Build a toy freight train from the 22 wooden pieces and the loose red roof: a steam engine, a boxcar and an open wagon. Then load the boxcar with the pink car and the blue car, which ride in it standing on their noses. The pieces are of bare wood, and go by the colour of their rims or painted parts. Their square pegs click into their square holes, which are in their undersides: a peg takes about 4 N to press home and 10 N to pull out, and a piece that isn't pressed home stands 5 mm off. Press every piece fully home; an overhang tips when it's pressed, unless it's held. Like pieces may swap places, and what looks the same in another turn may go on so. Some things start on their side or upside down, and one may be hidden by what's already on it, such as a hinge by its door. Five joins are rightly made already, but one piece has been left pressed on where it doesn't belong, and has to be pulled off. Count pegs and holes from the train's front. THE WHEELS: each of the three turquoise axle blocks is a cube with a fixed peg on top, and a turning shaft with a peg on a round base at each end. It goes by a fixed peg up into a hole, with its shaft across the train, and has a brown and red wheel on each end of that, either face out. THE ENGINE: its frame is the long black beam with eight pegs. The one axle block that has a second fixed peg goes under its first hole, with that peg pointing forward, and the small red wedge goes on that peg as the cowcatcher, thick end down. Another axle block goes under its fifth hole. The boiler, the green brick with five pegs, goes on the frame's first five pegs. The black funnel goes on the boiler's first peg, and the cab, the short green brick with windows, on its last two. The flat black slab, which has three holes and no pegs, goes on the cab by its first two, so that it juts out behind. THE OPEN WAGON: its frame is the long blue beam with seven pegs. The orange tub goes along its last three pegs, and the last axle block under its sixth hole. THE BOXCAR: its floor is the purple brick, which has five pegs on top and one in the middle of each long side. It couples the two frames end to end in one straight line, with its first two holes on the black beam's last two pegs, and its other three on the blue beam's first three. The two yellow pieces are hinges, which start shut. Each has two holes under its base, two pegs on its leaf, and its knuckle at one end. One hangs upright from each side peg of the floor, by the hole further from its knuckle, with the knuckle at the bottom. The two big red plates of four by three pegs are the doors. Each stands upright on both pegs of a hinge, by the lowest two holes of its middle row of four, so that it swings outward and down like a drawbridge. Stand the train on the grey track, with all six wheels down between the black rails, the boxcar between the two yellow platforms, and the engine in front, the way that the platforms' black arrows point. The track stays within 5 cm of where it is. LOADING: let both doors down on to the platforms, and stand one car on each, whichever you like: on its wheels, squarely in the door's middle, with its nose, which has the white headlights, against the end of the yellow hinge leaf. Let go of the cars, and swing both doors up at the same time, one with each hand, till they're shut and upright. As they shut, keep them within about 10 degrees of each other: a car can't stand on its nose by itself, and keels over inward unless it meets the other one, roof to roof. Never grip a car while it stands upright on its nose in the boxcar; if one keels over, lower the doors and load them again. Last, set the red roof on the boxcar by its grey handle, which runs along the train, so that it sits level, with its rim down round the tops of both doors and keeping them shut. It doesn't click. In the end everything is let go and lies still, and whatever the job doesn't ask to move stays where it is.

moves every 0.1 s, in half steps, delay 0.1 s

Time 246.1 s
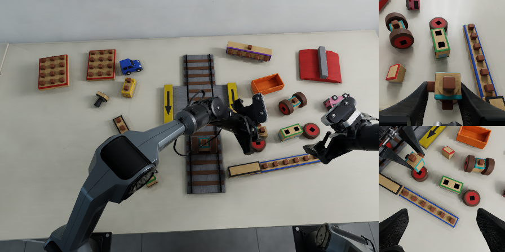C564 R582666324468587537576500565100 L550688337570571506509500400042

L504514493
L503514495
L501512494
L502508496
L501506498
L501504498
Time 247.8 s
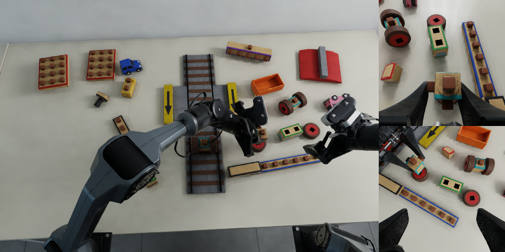C564 R582666324468587537576500565100 L551689336570571506508500400042

L502516496
L501516494
L501514494
L500510496
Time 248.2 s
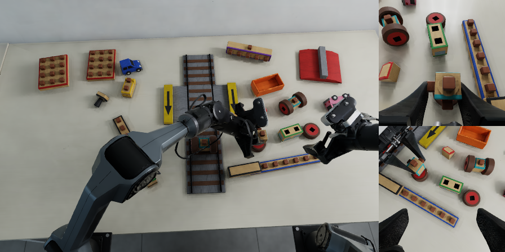C564 R582666324468587537576500565100 L551691336570571506508500400042

L500508496
L499506497
L499506497
L499504497
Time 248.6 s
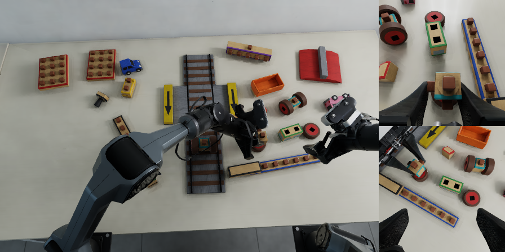C564 R582666324468587537576500565100 L551692335570571506508500400042

L499504497
L499504497
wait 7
L497498501
L496496503
L496496503
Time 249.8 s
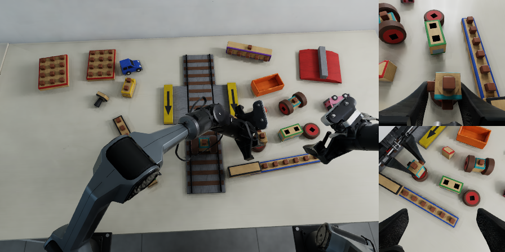C564 R582666324468587537576500565100 L551693335570571506508500400042

L496496503
L499496502
L500498500
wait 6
L500500500
hold
L500502500
L500504500
L500506500
L500508500
L501508498
